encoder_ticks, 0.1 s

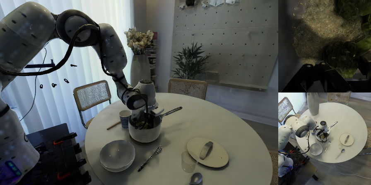R joints -7 48 3 -110 1 167 30, 635 -47 37, 15 2 -99, 61 79 11, 50. Camera 181 -579 590, 52 76 -39, 82 -57 -2
1964,2599,2077,797,2063,3951,2391,50

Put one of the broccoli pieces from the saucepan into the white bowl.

1962,2594,2079,793,2062,3948,2389,9
